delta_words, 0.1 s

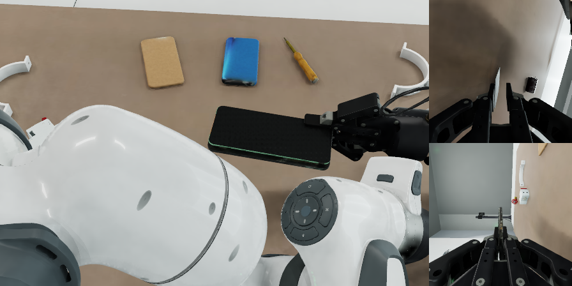R 148 569 485, -99 0 13, 0 100 1, 9. L 342 670 349, 72 65 26, 61 -76 23, 20. Camera 717, 0 79 62, 100 -1 0

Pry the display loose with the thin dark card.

R down 1 away 2 tipaway 0 close 9 L right 1 near 2 tipleft 2 open 1
